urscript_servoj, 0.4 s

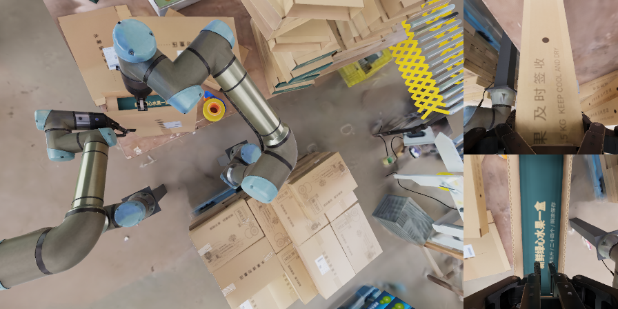R joints 117 -91 65 -73 -82 -45, 354 41 518, 6 20 -98, -96 28 0, 12. L joints 77 -88 123 -119 -150 98, 386 138 227, -25 -83 -50, 96 -29 0, 74. Camera 73 -7 1197, -3 -22 -97, -43 -88 21
servoj([2.0344, -1.5944, 1.1429, -1.2776, -1.4259, -0.7923]) # right
rq_move(220) # right
servoj([1.3413, -1.5321, 2.1448, -2.0802, -2.6215, 1.7076]) # left
rq_move(39) # left

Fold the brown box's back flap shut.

servoj([2.0520, -1.5270, 0.9900, -0.9297, -1.6953, -0.7792]) # right
rq_move(32) # right
rq_move(157) # left
